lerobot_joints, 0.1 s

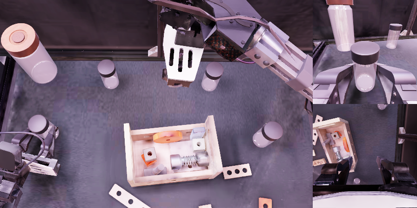R joints -31 35 -53 2 106 154, 265 -31 240, -2 4 -100, 99 -10 -2, 52. L joints -1 27 75 -74 -82 -14, 205 287 49, 96 -22 -18, -22 -98 1, 35. Camera -6 5 752, 36 0 -93, 0 -100 0
{"right_j1.pos": -31.2, "right_j2.pos": 34.6, "right_j3.pos": -52.9, "right_j4.pos": 1.7, "right_j5.pos": 106.3, "right_j6.pos": 153.8, "right_grip.pos": 98, "left_j1.pos": -0.5, "left_j2.pos": 26.7, "left_j3.pos": 74.6, "left_j4.pos": -73.9, "left_j5.pos": -81.6, "left_j6.pos": -14.3, "left_grip.pos": 67}

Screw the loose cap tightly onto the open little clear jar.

{"right_j1.pos": -31.2, "right_j2.pos": 34.6, "right_j3.pos": -52.9, "right_j4.pos": 1.7, "right_j5.pos": 106.3, "right_j6.pos": 153.8, "right_grip.pos": 100, "left_j1.pos": -0.2, "left_j2.pos": 26.8, "left_j3.pos": 75.0, "left_j4.pos": -73.7, "left_j5.pos": -81.0, "left_j6.pos": -14.2, "left_grip.pos": 100}
